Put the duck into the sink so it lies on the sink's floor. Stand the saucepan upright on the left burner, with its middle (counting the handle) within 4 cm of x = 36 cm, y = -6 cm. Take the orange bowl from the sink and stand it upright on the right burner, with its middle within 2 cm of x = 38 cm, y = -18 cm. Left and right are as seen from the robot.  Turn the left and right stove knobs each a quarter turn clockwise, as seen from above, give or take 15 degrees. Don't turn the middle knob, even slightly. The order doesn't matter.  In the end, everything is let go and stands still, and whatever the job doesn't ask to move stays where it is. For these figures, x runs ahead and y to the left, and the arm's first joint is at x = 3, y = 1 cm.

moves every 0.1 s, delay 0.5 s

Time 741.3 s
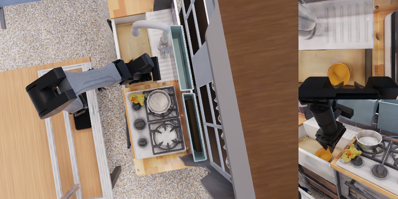C586 R477757294529594516516512402028

R504509504
R502509503
R502508503
R502507503
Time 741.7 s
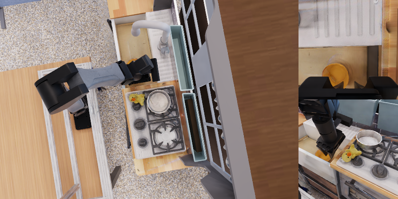C586 R477761294528595516516512402028

R502507503
R502504502
R502502501
R502500501
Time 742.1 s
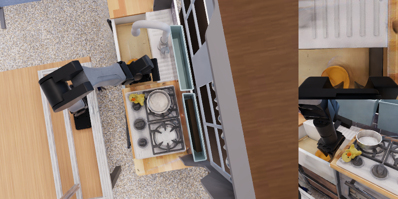C586 R478765295529594517517512402028

hold
hold
hold
hold
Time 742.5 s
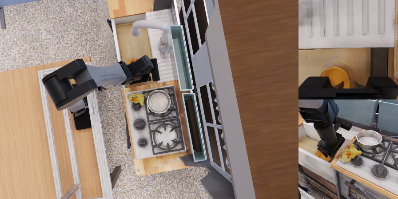C586 R478766295529594517517513402028

R500500500500501500472
R500500500500501500472
R500500500500500500486
hold
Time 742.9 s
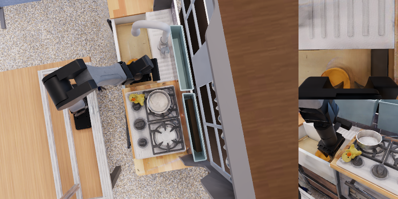C586 R478766295530594517517513402028

hold
hold
hold
hold
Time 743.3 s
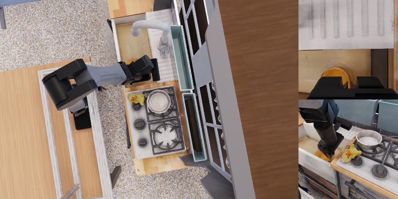C586 R478766295530594517516513402004

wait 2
R505480500
R509461501
R512440501500501500496
R513427501
R508422496500502500497
R499425490499503503497
R494428483498503505497
R492428480498503506497
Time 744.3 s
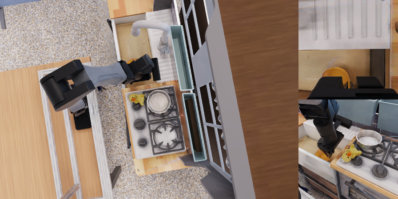C586 R480759296529594517516513402003

R494444469499505506497
R496460461500506505497
R496474455500507505497
R493484469501503505497
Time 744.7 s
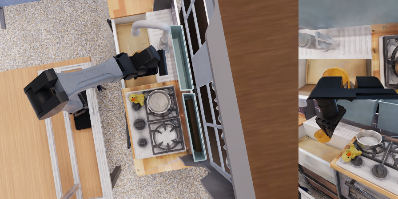C586 R486735298535592519515515402003

R498485473502501502497
R503486471504502500497
R508486465505503498497
R509486471504503497497
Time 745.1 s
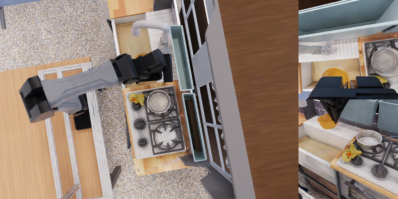C586 R489722284533593513503513401003

R509486473504501497497
R511487473504501497497
R513488466505503497497
R510491471503502498497
